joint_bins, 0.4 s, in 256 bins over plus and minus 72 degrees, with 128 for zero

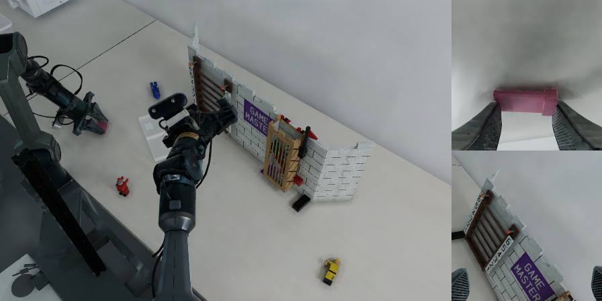R joints 48 65 -60 -30 24 0, 278 -62 377, 78 54 -32, 62 -58 53, 100. L joints 53 104 -33 -53 47 -32, 218 389 16, 38 -44 -81, 75 67 -1, 43. Camera -108 -512 1010, 43 43 -79, 70 -71 -1

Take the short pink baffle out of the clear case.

128 128 128 128 128 128 255 128 123 127 132 132 122 94
